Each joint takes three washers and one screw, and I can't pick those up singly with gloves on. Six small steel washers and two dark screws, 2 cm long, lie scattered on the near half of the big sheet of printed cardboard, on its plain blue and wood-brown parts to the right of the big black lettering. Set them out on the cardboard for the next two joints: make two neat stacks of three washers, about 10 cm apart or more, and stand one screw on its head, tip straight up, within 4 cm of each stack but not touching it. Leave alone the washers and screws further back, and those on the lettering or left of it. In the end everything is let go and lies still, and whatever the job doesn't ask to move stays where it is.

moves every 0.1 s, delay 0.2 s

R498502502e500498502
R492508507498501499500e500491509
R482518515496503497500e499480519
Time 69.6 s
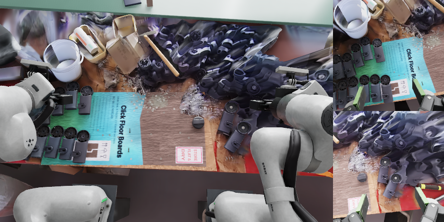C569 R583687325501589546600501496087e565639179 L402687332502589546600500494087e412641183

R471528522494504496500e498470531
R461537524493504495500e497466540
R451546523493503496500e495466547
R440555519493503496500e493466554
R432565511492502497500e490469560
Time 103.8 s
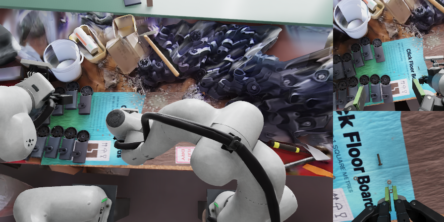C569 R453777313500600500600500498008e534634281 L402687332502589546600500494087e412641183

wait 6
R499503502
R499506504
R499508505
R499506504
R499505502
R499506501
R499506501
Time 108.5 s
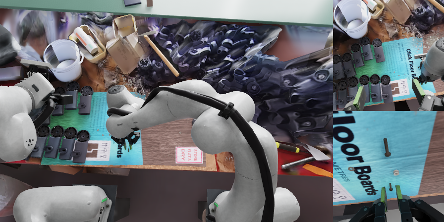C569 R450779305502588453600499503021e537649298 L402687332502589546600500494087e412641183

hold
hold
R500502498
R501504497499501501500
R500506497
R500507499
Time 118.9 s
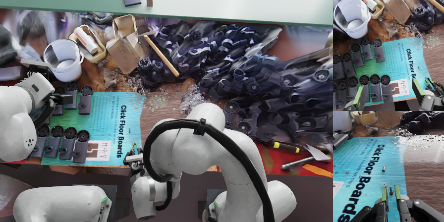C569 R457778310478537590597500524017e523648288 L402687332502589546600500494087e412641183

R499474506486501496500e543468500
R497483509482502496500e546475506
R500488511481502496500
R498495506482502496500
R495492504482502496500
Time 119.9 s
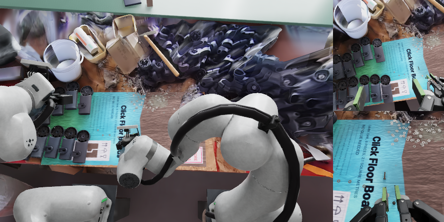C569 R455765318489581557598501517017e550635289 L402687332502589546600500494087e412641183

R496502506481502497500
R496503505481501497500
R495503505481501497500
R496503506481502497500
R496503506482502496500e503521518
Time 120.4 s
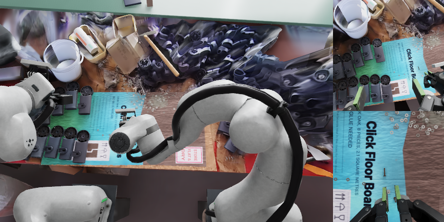C569 R454767321495596527599501514017e557642298 L402687332502589546600500494087e412641183

R495504506482502497500e500522517
R494506505481502497500
R495508507481501498500
R494508507481501498500
R494508507482502498500
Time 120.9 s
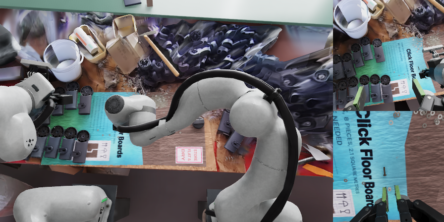C569 R453770325500600494599500510017e559654307 L402687332502589546600500494087e412641183

R494508507481502497500
R494511507483501498500
R494511507486501498500
R495508505489501499500
R496503502494500499500
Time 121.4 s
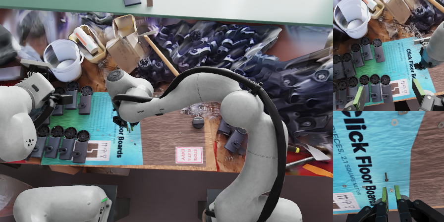C569 R451775328502593464600500507017e556669314 L402687332502589546600500494087e412641183

R497503502497500500500
R497505501497500500500
R497507502496501500500
R497508504496501499500e489507500
R496506502497500499500e489504499
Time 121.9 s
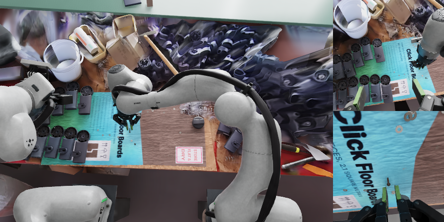C569 R451777330502589455600501507017e553675316 L402687332502589546600500494087e412641183

R496502501
R498500500
hold
hold
R498499500
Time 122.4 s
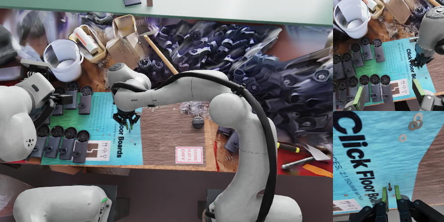C569 R450779330503588453600500507017e551678316 L402687332502589546600500494087e412641183

R498499500
hold
hold
hold
hold
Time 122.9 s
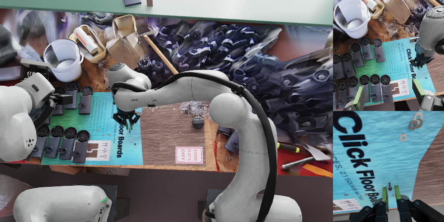C569 R450779330503588453600500507017e551678316 L402687332502589546600500494087e412641183

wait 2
R499503498
R499505497500501500500
R499507497
R500507498
R500505499
R500503500
R500502500
R500503500
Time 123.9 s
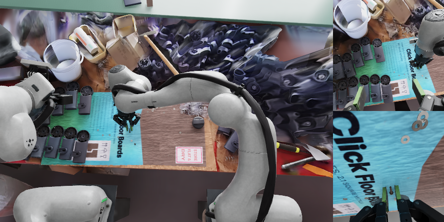C569 R450781329503588453600500506017e550678316 L402687332502589546600500494087e412641183

R499503500
R499503500
R499503500
R500504500
R500505500
R500505500
R500500500
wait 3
R500500500500500500483
R500501500500500500483
R500501500500500500486
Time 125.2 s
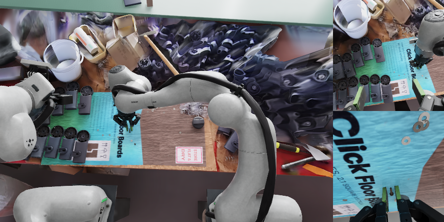C569 R450782329503588453600500506013e550679316 L402687332502589546600500494087e412641183

hold
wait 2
R503493499503501500500
R506485499506502500497
R513479497512504501497
R519480497516505501497
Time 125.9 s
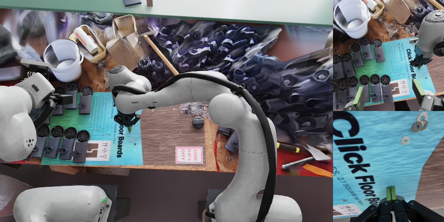C569 R450780329502590456600499504003e553675315 L402687332502589546600500494087e412641183

R523487494519505501497
R524489493518505500497
R524491494518506499497
R525491495518506499497
R526493495519506499497e502453467
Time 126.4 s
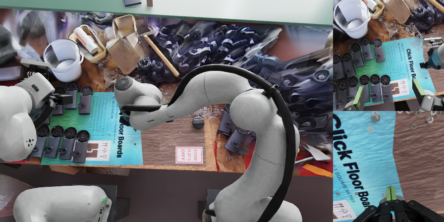C569 R461772328500599486600499495003e563654307 L402687332502589546600500494087e412641183

R527494494519506499497e497454463
R527495495519505498497
R526496495518505498497
R527498497518506498497
R527497497518506497497
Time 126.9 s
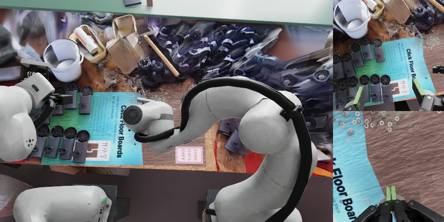C569 R474769325504598519599499485003e562634291 L402687332502589546600500494087e412641183

R527498495519506497497
R527498496519506496497
R528500496518506496497
R527499497517506496497
R527500497518505495497
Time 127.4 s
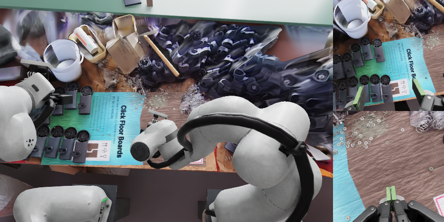C569 R487769323513586549597500474003e554625277 L402687332502589546600500494087e412641183

R527501496518506494497
R526502495518506495497
R526504496517506494497e481510510
R527506497517506494497
R522506497514505492497
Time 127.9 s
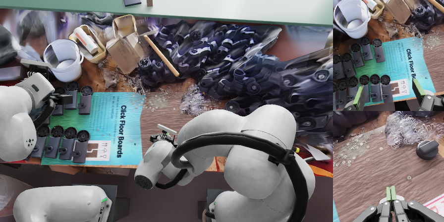C569 R501769320527565571594500465003e549628278 L402687332502589546600500494087e412641183

R513504498510503496497
R506502501505502500497e555575597
R509503504507504501497e566610606
R515505502510505498497e551624579
R512506494512503496497e519605546
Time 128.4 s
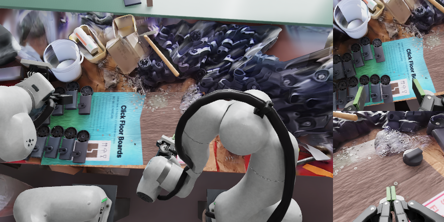C569 R508772320535551578591499459003e552649300 L402687332502589546600500494087e412641183

R508504495509502496497e505573523
R508506500504502497497
R505504504
R504504501501500498497e504517502
R505507498e506528504
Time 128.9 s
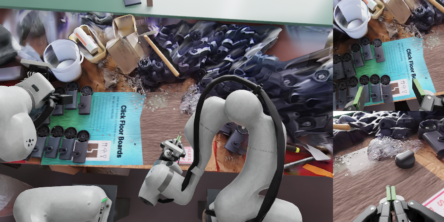C569 R512775319540540582590501456003e563684318 L402687332502589546600500494087e412641183

R505509498502500498497
R505506501
R502501502e503509500
Re505510501
R503501500
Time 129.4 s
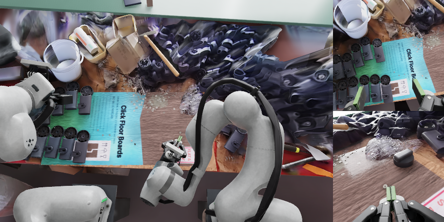C569 R513777318540537584590501456003e565691319 L402687332502589546600500494087e412641183

R503500500
hold
hold
hold
hold
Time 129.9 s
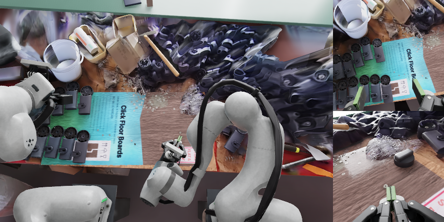C569 R514777318541537583590500456003e566693319 L402687332502589546600500494087e412641183

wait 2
R500502500
R500505500
R500505500e507519500
R499503500e510523500
R501503499
R502502500
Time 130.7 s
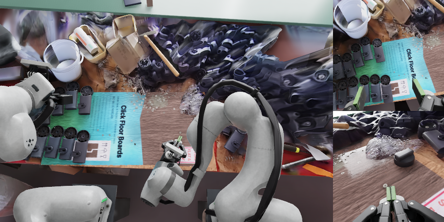C569 R513779318541537584590500456003e566695319 L402687332502589546600500494087e412641183

R499500501
R499502501e506512499
R500502500e507515499
R501503500
R502503499
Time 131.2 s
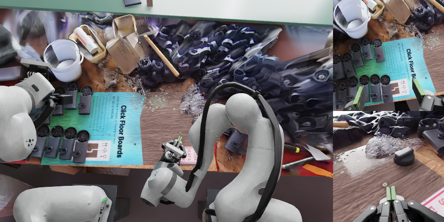C569 R513779318540537584590500457003e569700319 L402687332502589546600500494087e412641183

R501504500
R501505500
R501505500e504510499
R500500500
R500500500500500500497
hold
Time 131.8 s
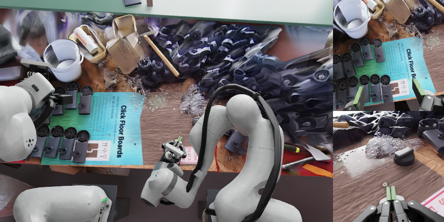C569 R514779318540537584590500456003e570703319 L402687332502589546600500494087e412641183

hold
hold
R500500500500500500514
R500500500500500500514
R500500500500500500513
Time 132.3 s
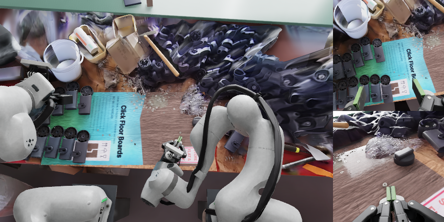C569 R514779318540537584590500457005e571704319 L402687332502589546600500494087e412641183

hold
hold
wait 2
R500489499
R500478499
R499464496496500502540
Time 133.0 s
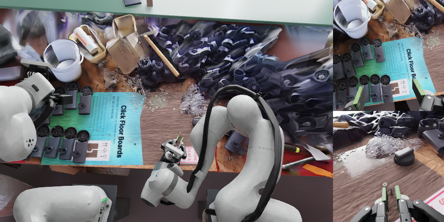C569 R513779318540536584590500457018e572703318 L402687332502589546600500494087e412641183

R499460494492500503540
R499463494487500505540
R499472494485500507540e536479495
R499478495484501508540e536476493
R499478495485500507539
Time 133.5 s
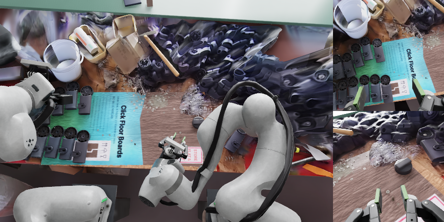C569 R512762316537552577590500457049e583700317 L402687332502589546600500494087e412641183

R498479495484500507529
R499481494484500507520e535490487
R500480495486500506512e531478487
R499478497488499505500
R499488497493500503500
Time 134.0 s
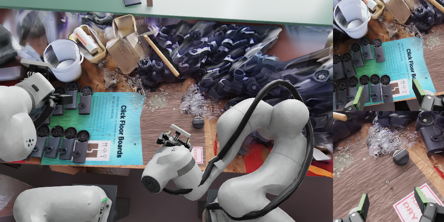C569 R511751314528575560590501456087e600696312 L402687332502589546600500494087e412641183

R499498498497500501500e503498498
R499502497e497490501
R498499499
hold
hold
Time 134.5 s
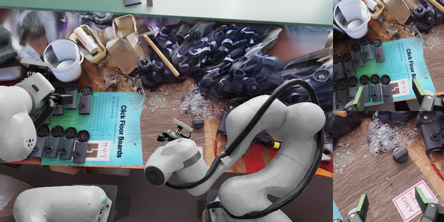C569 R511748313526579556590500457087e605690309 L402687332502589546600500494087e412641183

hold
hold
hold
hold
hold
